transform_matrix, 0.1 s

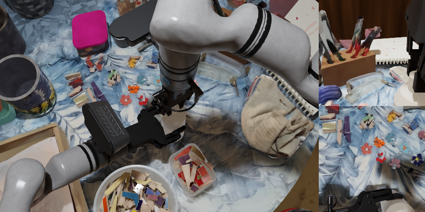R 351 -51 177, 0 0 -100, 20 -98 0, 21. L 348 -49 100, 18 -89 -42, -98 -20 0, 52. Camera 147 58 797, 32 -13 -94, -36 -93 0
right matrix: 0.980 0.201 0.004 0.351 0.201 -0.980 -0.001 -0.051 0.004 0.002 -1.000 0.177; gripper: 0.021
left matrix: 0.084 -0.980 0.179 0.348 -0.411 -0.198 -0.890 -0.049 0.908 0.001 -0.419 0.100; gripper: 0.052

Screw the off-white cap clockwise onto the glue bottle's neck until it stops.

right matrix: 1.000 -0.026 0.004 0.351 -0.026 -1.000 -0.002 -0.051 0.005 0.002 -1.000 0.174; gripper: 0.000
left matrix: 0.085 -0.980 0.181 0.348 -0.411 -0.200 -0.890 -0.049 0.908 0.001 -0.419 0.100; gripper: 0.042
